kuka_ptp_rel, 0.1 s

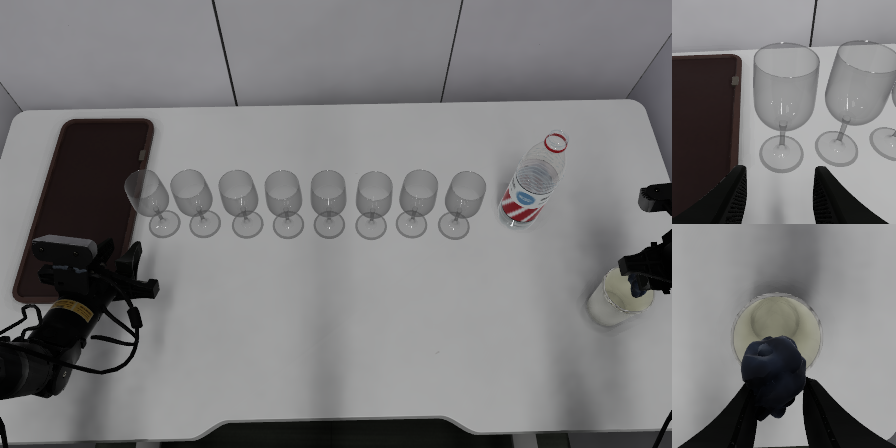R joints -21 92 -65 -1 62 -22, 290 -417 158, 10 -4 -99, 3 -100 4, 23. L joints 14 96 -19 28 -50 -10, 357 314 113, 89 -15 -43, -16 -99 1, 36. Camera -4 1 866, 47 0 -88, 0 -100 0

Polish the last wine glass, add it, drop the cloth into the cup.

R: PTP_REL {A1 -0.16, A2 1.57, A3 0.48, A4 0.22, A5 -0.97, A6 -0.24}
R: GRIP(0.0)
L: GRIP(36.1)
